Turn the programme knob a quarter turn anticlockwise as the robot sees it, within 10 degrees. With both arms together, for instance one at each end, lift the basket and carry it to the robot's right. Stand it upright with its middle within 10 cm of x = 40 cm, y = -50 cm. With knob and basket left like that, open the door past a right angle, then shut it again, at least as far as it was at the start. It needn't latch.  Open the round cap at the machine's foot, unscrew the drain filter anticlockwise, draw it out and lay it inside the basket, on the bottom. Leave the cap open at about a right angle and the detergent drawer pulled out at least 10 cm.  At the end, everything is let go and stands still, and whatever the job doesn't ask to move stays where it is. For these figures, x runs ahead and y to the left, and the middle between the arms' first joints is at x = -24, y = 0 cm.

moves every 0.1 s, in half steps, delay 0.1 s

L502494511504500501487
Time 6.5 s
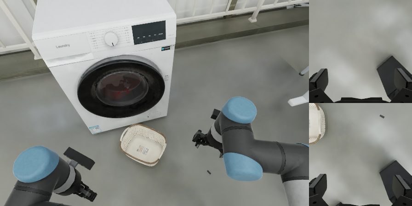C555 R553670312498600500590502457085 L437671279501600498589498454085

L505490522508500502487
L510474556517500506487
L518460586527500508490
L525440627538502513500
L530426657548502515500
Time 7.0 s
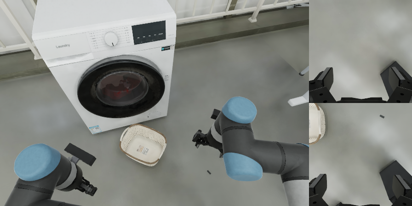C555 R553670312498600500590502457085 L438667286499600507589504454072

L536414678554502516500
L539408691558502517500
L540404696560502518500
L541402700562500518500
L541402700562500518500
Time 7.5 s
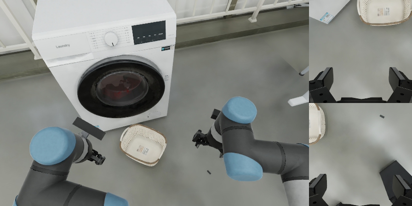C555 R553670312498600500590502457085 L443654313491593535587525457072

L541402700562500518500
L541402700562502518500
L543400700562502518500
L543400700562502518500
L541402700562502518500
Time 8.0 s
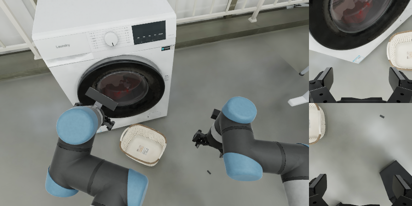C555 R553670312498600500590502457085 L450637347482573566583547469072

L541402700562502518500
L541402698562502518500
L541402698562502518500
L541404698562500518500
L539412683558500517500
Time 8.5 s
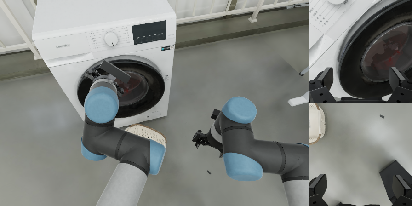C555 R553670312498600500590502457085 L455623374478549584578561485072

L536420668552500516500
L528438631542500514500
L523454599530500511500
L514474565519500506500
L508488539511500505500
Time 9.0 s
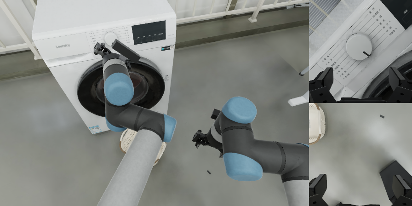C555 R553670312498600500590502457085 L460611396475526593573568500072

L503496521505500503500
L502502511
L501504506
L499504504
L500504502
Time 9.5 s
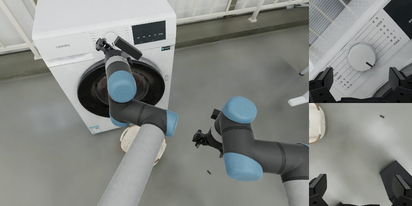C555 R553670312498600500590502457085 L460611398475524594573569502072

hold
hold
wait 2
L496504509500500500494
L493506521500500500494
L487514548500500500494
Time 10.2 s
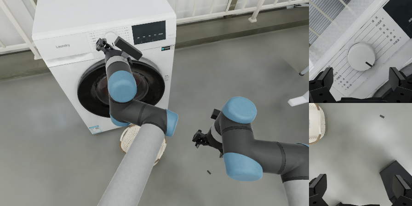C555 R553670312498600500590502457085 L460611398475524594572569502072

L482520572
L477522585
L475524593
L477522583
L482518572
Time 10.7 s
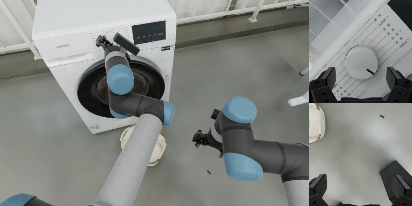C555 R553670312498600500590502457085 L457614410475524594572569502066

L486514554
L491510539
L494506525
L499504514
L500502508
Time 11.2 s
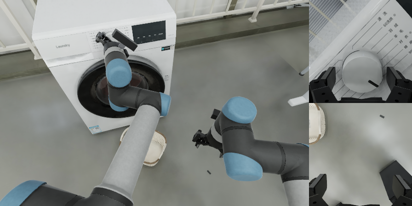C555 R553670312498600500590502457085 L455616416475524594572569502066

L501502504
hold
hold
hold
L500500500500500500468
L500500498500500500468
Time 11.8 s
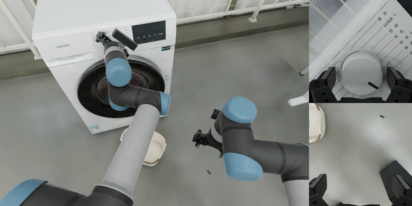C555 R553670312498600500590502457085 L455616417475524594572569502066

L500500498500500500468
hold
L500500498500500500480
L500500500
hold
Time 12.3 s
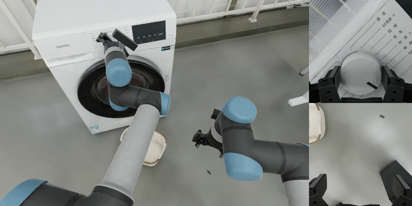C555 R553670312498600500590502457085 L455617417475524594572569501052

L500498510
L498498508500500500514
L500500498
L501502486
L501500488
L500500490500500500496
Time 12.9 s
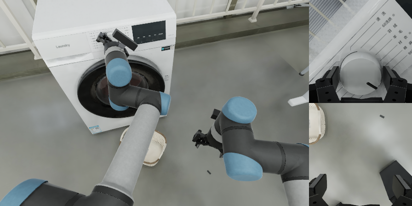C555 R553670312498600500590502457085 L455617417475524594572569501066

L501496494500500500486
L501496496500500500486
L503494497502500500486
L503494497
L503496497
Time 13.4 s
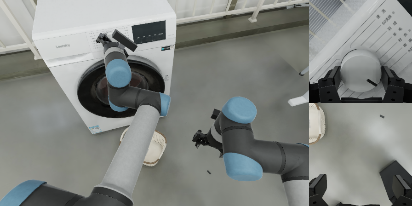C555 R553670312498600500590502457085 L455617416475524594572569501052

L503496497
L503496497500500498482
L502496498500500498482
L502496498500500498482
L502496498
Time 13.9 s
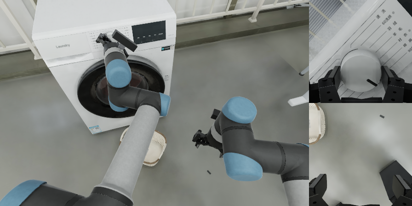C555 R553670312498600500590502457085 L455617416475524594572569502052

L502496498
L502496498
L502496498
L502496498
L502496498
L506496491505496485490
L506496491509492469490
L507494489519484435490
L506494491526476401490
L507494489536466367490
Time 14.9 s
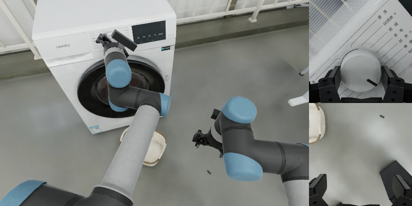C555 R553670312498600500590502457085 L455617416475524594578562505052

L504494491541460345490
L504494491549454318490
L505494489561442276490
L505494489569434241490
L504494491573428223490
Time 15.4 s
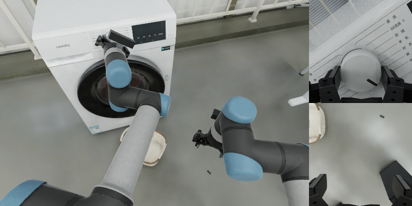C555 R553670312498600500590502457085 L455617416475524594593533516052

L501494494569434241490
L501494496564438262490
L498494498553448301490
L496496499543458337490
L495496503532466376517
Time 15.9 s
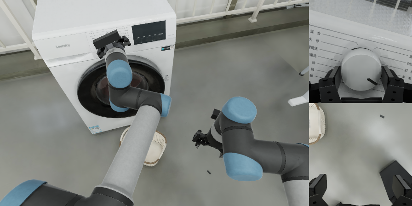C555 R553670312498600500590502457085 L456617416476524594585459533051

L493498505524476413517
L491498504513484450517
L491498502508492475517
L491500502503494488512
L494500501501498494500
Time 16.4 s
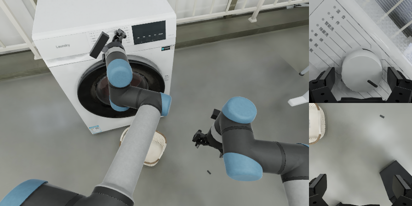C555 R553670312498600500590502457085 L456617416475524594561429534068

L496500501
L496500501
hold
hold
hold
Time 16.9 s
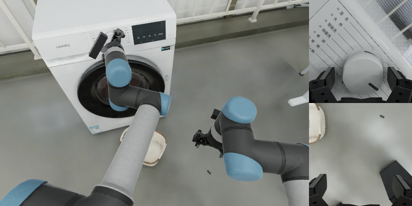C555 R553670312498600500590502457085 L455617416475524594559427534068

hold
hold
L502500498
L503500497
L503500495
L500500500
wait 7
L502498492
L504496484
L511490461
L516484440
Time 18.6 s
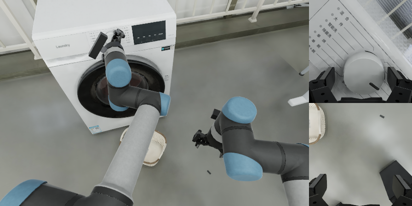C555 R553670312498600500590502457085 L455617416475524594560428535068

L525474405
L534466376
L537472353498500500500
L538478339494502499500
L531520345485504501475
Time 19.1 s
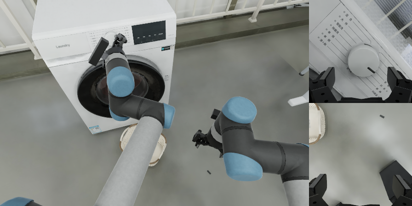C555 R553670312498600500590502457085 L460613397475525594560428535068

L520558355475508501475
R496508507500496500500 L505614378462512504475
R495516515502494500500 L495658396452514504490
R483542537504482501460 L485690411446518504487
R475568558504472499460 L481710420439518505500
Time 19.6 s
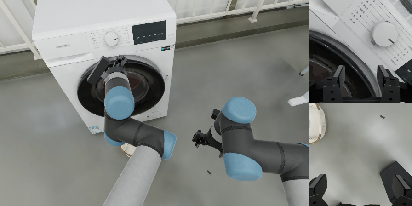C555 R553671313498600500591502459085 L461627381479540589563436543043

R463600584506458499460 L476720423438520504500
R454624604508448500490 L474726426435520506500
R448642620510442500472 L472728426435520506500
R445652627512438501488 L472728426435520506500
R442658630512436501500 L472728426435518506500
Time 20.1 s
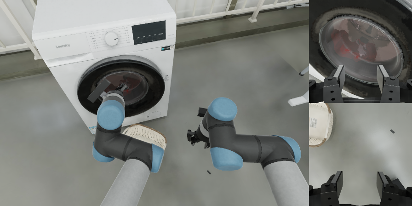C555 R546689329498600505599503485044 L457664370487569571571456555043

R439662632512434501500 L472730426435518506500
R439662632513434499500 L472730426435518506500
R439664632513434499500 L472732426435520506500
R439664632513434499500 L470732425435520506500
R438664631511434498500 L470730425433520505500
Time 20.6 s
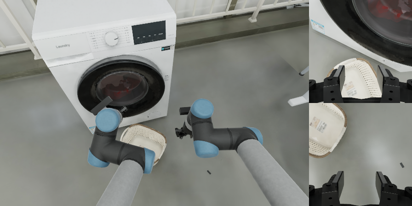C555 R538710347496599510599503516042 L453694361490587549577476559043

R438662631510434500500 L471728430437518506500
R438662630510436500500 L472726434439518505500
R439662617510444500500 L476720452450514503500
R438664603510454500500 L479716467460512503500
R439666581506466499500 L482708488473508502500
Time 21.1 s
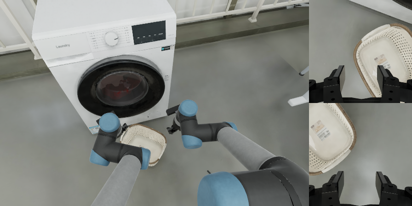C555 R529734366492599513589501546042 L449728352491597521583496556043

R439666562504478501500 L485702505484504500500
R443656545502488500500 L486684515492502500500
R447644533502494500500 L489668520
R458616523 L492632519
R467590517 L495600515
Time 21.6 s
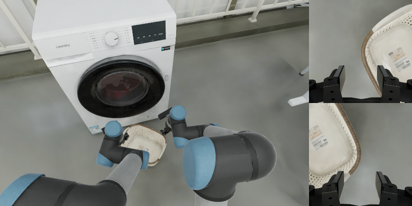C555 R521757374491598515584500554042 L447756353490598514584500555043

R479560512 L495564511
R486538507 L498538508
R493522505 L499520504
R495512503 L500510502
R498508502 L500504500
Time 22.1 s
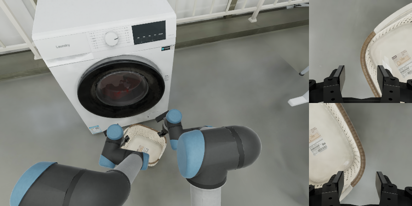C555 R518764375491598515584500554042 L447764355490599514584500555043

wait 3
R502496500
R502496500
R500496500
R500496500
R500496500
R500496502
R502496502
R500496502
R500496502
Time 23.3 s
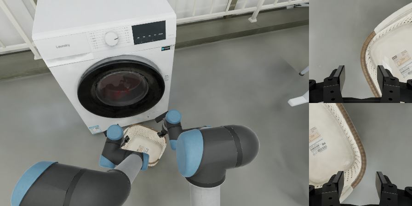C555 R518764375491598515584500554042 L447764355491598514584500555043

R500496502
R500496502
R500496502
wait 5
R500512502 L500512502
R501522504 L499522504
R500552510500498500500 L498552510
R499584514498496500500 L497580514500496500500
R498606516 L496598518
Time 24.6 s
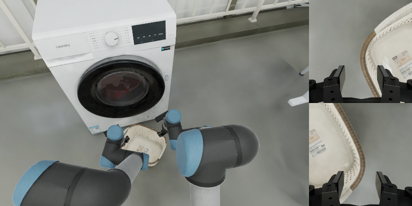C555 R518766377491598516584499555042 L447767355491598514584500555043

R496618518 L496608520
R497610514 L496600518
R496600509 L495590515
R497580503498498500481 L495568511500498500481
R498564500498498500481 L496552509500498500481
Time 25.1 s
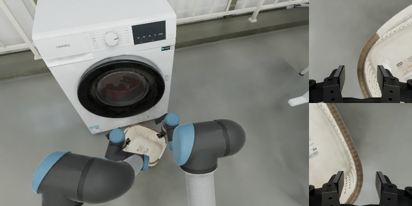C555 R518780380490598515583499556042 L446781357490599514583500556043

R499546496498498500460 L497532505500498500460
R497532493498498500460 L497520503500500500460
R497522493496498499472 L498510502500500500470
R498516491496500499477 L498504502500500500476
R500500500500500500500 L500500500
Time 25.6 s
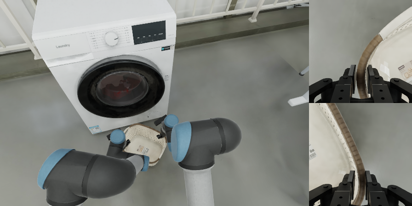C555 R517783380490598516583499556013 L447784358491599514583500556014

hold
hold
R500498498500500500514 L500500500500500500514
hold
R500494498500500500487 L500496500500500500486
R501490496500500500487 L500490498500500500486
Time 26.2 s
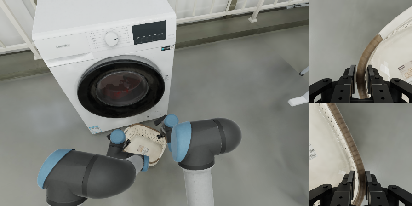C555 R517783380490598516583499556023 L447784358491599514583500556024

R501476494500500500480 L501476496500500500482
R502464492500500500473 L501462494500500500472
R502454490500500500487 L502450492500500500484
R503446488500500500487 L502444492500500500486
R502452490500500500487 L504450493500500500486
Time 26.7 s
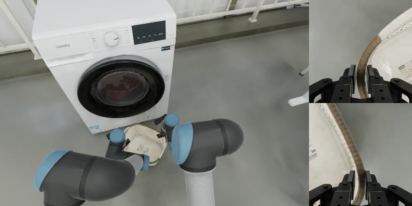C555 R517778380490598516583499557013 L447780358491599514583500556015

R504460491 L503458495500500500486
R503472495 L503472495
R503484495 L503482497
R503492497 L502490498
R501496496 L502496498
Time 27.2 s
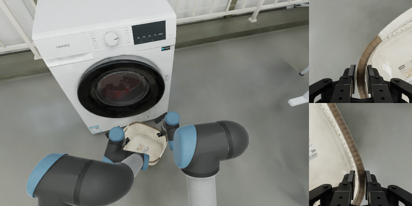C555 R517773379490598516582499557013 L447775357491599514583500556015

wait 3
R510500502 L510500502
R517500506 L517500506
R540500515 L539500517
R561500522 L560500526
R591502533500502500490 L590500539500502500490
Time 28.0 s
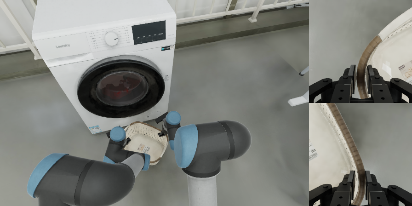C555 R521773380490598516583499556012 L451774358491599514583500556015

R618502539 L616502549
R646502543500504500490 L643502557500506500490
R668502548500506500490 L664502562500506500490
R686500548500508500490 L680504565500508500490
R696500550500508500490 L692504568500508500490
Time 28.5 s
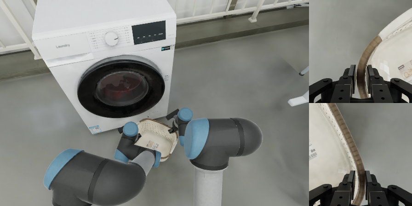C555 R540773386490598516584499555012 L469774365491599514584500554014

R704500550500510500490 L699504572500508500490
R708500549500510500490 L703504572500510500490
R711502548500510500490 L705504573500510500490
R711504548500510500490 L705506573500512500490
R711508546500512500490 L705506571500512500490
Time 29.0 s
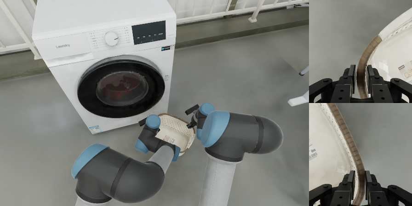C555 R571771393492598517586499550012 L500774377492598515586499550014

R712510544498512502490 L705508573500512500490
R712512542498512502490 L705508573500514500490
R712514540498514502490 L705508573498514500490
R709516539498514502490 L703510572498514500490
R705518538500514502490 L701512572498514502490
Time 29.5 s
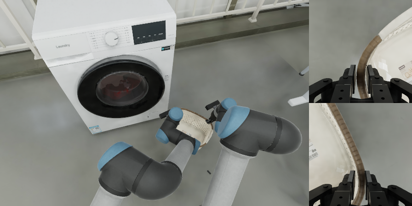C555 R603771400493598517590499545012 L530773388493598516590499544014

R695524534500514502490 L689518569498514502490
R684530531500514502490 L680524565500514502490
R662540528500512502490 L658534556500512500490
R640548523498510502490 L638542550500510500490
R609554518498508502490 L607548536500508500490
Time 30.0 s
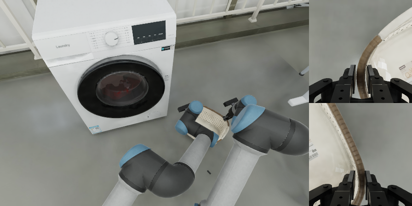C555 R633773406494598518593499538012 L560776399494598517593499538014

R581560512498506502490 L580552528498506500490
R552558508 L552550516
R530556503 L529546509
R514546501 L514538503
R506538499 L506530499
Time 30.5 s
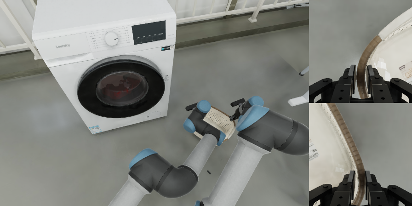C555 R641779407494598518593499536012 L568782402495598516593499536014

R502530498 L502522498
R500524500 L500518498
R500522500 L500514498
R498520500 L498512498
R498518500 L498510498
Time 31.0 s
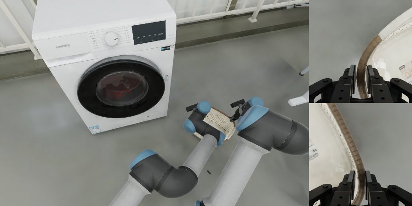C555 R641781407494598518593499536012 L568783402495599516593499536014

R498514498 L498508498
R498508498 L500506500
hold
hold
hold
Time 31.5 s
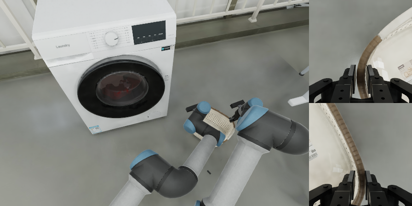C555 R642782407494598518593499536012 L568784402495599516593499536014

hold
hold
R498500498500500500534 L498502500500500500533
R498500498500500500534 L498502500500500500533
R498500498500500500534 L498502500500500500533
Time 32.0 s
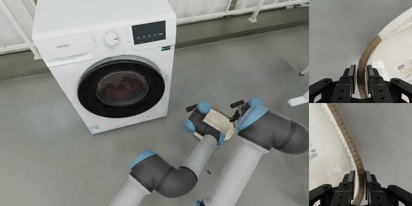C555 R642782407494598518593499536012 L568784402495599516593499536014

R497500497500500500534 L498502500500500502533
R497500497500500500524 L498502500500500502525
R497500497498500500509 L498502500500500502511
R497500497
hold
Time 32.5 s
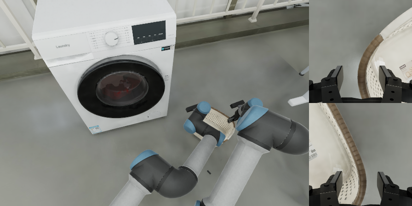C555 R642783407494598518594499535046 L568784402494599516593500535047

hold
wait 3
R502496502
R502488500 L500490498
R502478498 L501482496
R503452495 L500454492
